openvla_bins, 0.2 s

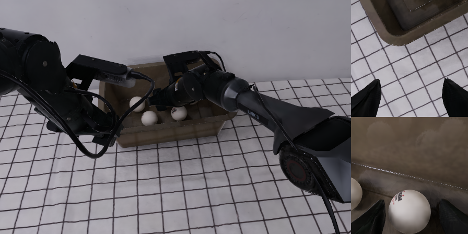R -19 -46 755, -32 12 94, 90 -25 34, 53. L -142 29 513, 11 42 90, 94 24 -23, 63. Camera 544, -4 -69 -73

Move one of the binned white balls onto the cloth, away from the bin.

130 127 121 128 128 128 142 128 128 128 128 128 128 160
